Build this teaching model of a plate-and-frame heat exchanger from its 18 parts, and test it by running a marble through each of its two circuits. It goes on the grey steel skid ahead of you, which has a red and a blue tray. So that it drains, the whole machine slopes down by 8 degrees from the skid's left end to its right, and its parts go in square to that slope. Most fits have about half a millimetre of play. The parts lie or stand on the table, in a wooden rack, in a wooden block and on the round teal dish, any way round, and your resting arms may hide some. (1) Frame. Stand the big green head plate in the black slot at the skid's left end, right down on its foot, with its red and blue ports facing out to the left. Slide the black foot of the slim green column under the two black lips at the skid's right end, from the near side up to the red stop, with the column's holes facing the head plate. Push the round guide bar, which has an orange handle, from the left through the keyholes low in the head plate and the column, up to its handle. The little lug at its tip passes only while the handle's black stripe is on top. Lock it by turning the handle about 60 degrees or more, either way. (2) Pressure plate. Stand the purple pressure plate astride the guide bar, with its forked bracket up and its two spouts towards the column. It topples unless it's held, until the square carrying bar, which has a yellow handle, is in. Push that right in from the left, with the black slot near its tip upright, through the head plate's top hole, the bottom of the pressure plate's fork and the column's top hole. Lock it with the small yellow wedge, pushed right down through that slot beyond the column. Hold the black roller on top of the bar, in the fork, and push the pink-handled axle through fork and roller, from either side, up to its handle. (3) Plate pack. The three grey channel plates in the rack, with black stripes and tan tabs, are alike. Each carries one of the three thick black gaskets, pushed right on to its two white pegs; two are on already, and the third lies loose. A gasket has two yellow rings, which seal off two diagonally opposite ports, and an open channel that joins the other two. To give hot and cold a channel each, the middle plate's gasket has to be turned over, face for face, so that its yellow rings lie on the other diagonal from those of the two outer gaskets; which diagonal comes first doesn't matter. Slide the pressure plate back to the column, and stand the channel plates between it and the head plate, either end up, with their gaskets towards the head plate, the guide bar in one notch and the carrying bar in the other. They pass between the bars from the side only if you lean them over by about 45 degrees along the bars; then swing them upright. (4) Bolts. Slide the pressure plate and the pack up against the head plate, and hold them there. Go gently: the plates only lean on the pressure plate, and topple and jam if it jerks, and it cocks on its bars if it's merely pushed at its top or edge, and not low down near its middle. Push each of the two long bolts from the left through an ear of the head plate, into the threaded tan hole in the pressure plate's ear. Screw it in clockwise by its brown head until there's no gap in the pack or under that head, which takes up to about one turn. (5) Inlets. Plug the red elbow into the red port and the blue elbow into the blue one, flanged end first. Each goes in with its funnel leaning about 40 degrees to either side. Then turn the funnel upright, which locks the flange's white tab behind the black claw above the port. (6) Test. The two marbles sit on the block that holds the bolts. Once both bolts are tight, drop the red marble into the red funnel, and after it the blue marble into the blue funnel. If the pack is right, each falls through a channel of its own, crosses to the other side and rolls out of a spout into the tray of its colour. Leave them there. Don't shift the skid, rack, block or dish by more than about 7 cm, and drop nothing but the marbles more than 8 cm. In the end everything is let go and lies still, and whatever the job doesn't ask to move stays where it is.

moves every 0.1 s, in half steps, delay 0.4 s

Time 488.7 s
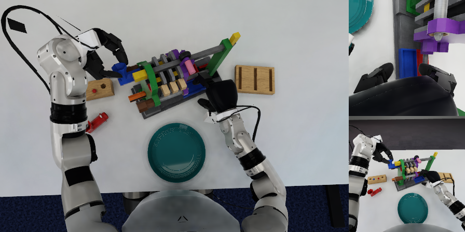C578 R519660302445577532469445577047e561643234 L468622303562570466520528594030e450611254

L506494490539506516490
L504496492531504512490
L504496494524504509490
L502498498512502505490
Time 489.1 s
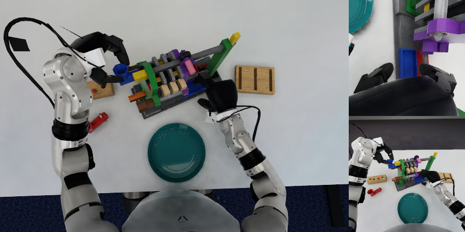C578 R519660302445577532469445577047e561643234 L470621301552584485523503597030e446618250

L500498500506500502490
hold
hold
hold
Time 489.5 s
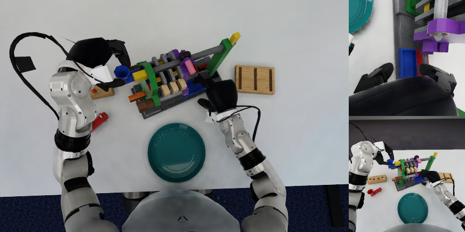C578 R519660302445577532469445577047e561643234 L470620300546589496525491596030e445621247

hold
L500500500502500498523
L500500500502500498523
L500500500500500500516
L492502500498496500512
L492502500498496500509
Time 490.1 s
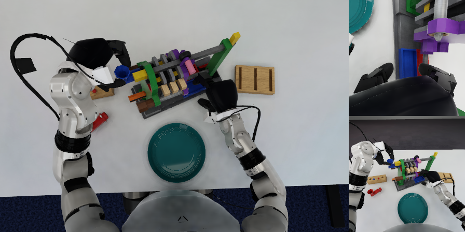C578 R519660302445577532469445577047e561643234 L471620300546589497526490596031e445621247

L492500500500496500507
L494500502500498500506
L496500500500498500506
L498500500500500500506
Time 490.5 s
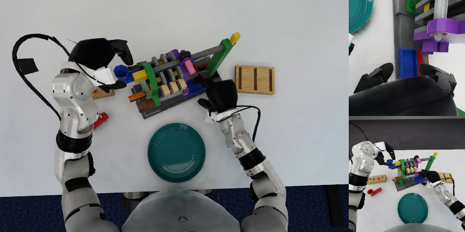C578 R519660302445577532469445577047e561643234 L472620300546589497527489596041e445622247

L498500500500500500505
L500500500500500500505
L500500500500500500505
L500500500500500500505
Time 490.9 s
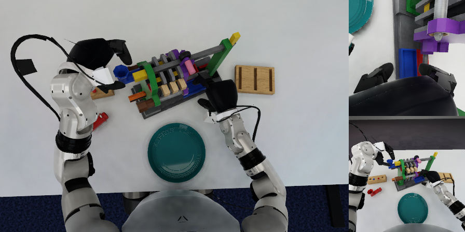C578 R519660302445577532469445577047e561643234 L471620300546589498525489596043e445621247

L496494502498500502505
L494488502496500502505
L488474505486502503505
L484464507480504503505
L468460504482506505505
L454466500486508505505
L438482493500510510505
L428494488513510511505
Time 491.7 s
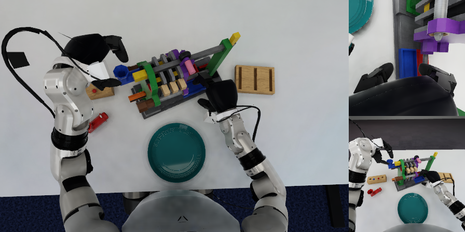C578 R519660302445577532469445577047e561643234 L468615301545589493525494597043e444617248

L448500489516508509505
L462518490515510511505
L465540488513512515505
L467542486513510515505
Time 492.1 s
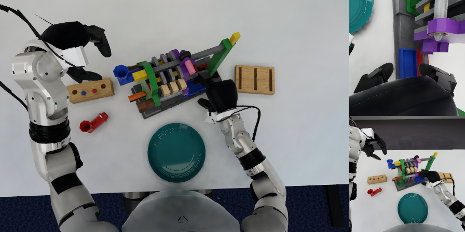C578 R519660302445577532469445577047e561643234 L459612301539591489528500596043e442611249

L477542485513514517505
L481550481511516517505
L483552479509516516505
L485552475511518519505
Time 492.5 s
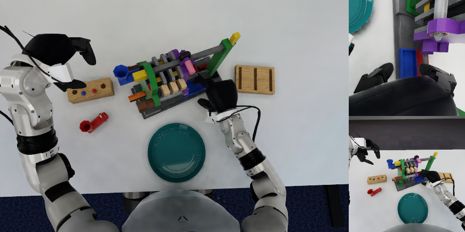C578 R519660302445577532469445577047e561643234 L450618298531595493532496595043e437615243

L485554471513520519505
L485548473513520519505
L485546469515522517505
L484548463517524519505
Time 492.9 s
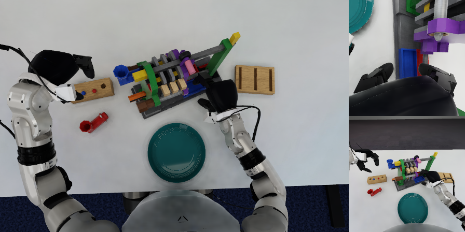C578 R519660302445577532469445577047e561643234 L445629294521598495540497592043e434620236

L488538467515522515505
L490530467517524515505
L488528465515524513505
L486526465513522513505
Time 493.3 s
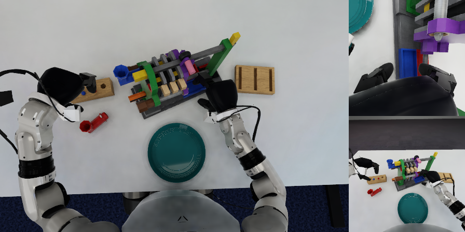C578 R519660302445577532469445577047e561643234 L442640288509600498551497586043e431624227

L489518471514520509505
L491514476514516507505
L491510480512514507505
L493506484510512504505
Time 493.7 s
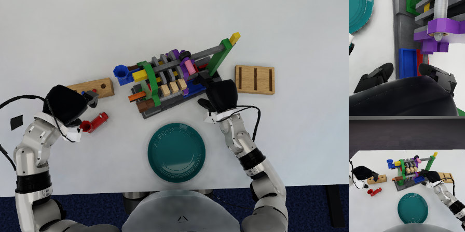C578 R519660302445577532469445577047e561643234 L439648281499600505563497578043e430625219

L495504486508508504505
L495504488506506502505
L494504490506506502505
L494504490504506502505
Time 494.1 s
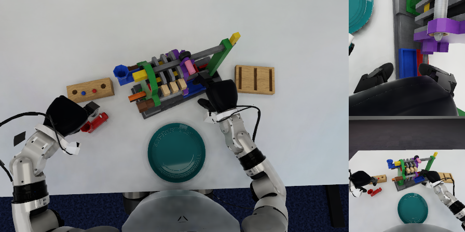C578 R519660302445577532469445577047e561643234 L438651277495599511571496571043e429625214

L493506488504506502505
L492504490504504500505
L494502494502500500505
L496498496502498498505
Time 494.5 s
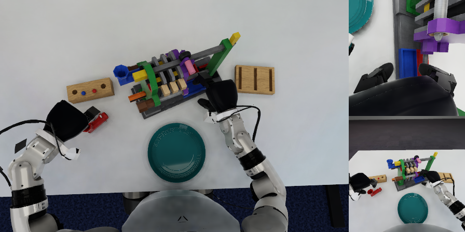C578 R519660302445577532469445577047e561643234 L437653275493599515574495567043e429625212

L498498498500498498505
L498496500500498498505
L500496500500498498505
L500496500502498498505
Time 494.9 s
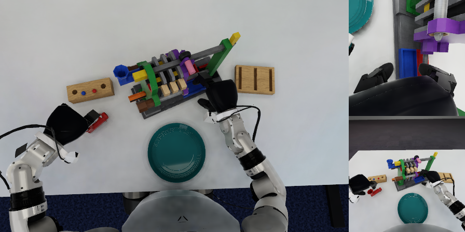C578 R519660302445577532469445577047e561643234 L437654273492598516576496565043e429625210

L500498500502500498505
L500498500500500498505
L500500500500500498505
L500500498500500500505
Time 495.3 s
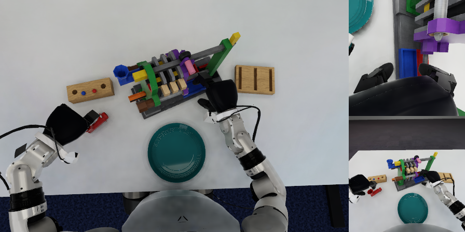C578 R519660302445577532469445577047e561643234 L436653273492598516576496565043e429625210

L500502500500500500505
L500502500500500500505
L500500500500500500505
L500502500500500500505
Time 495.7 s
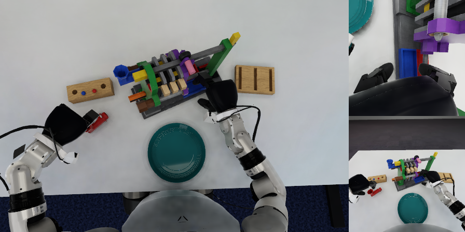C578 R519660302445577532469445577047e561643234 L436653273492598517575495566043e429625210

L500506500500500500505
L498512502500500500505
L498522504498500500505
L500528504498500500505
L500524502498500500505
L500522500498500500505
L500520502500502500505
